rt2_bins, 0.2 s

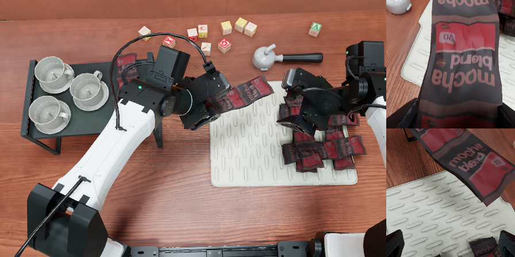R 325 -172 216, 26 60 -76, 93 -36 3, 78. L 343 10 199, 23 -59 -77, -92 -38 2, 57. Camera 25 36 895, 35 2 -94, -3 -100 -3

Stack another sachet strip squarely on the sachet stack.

0 121 118 121 127 128 99 57 130 139 136 129 128 158 213
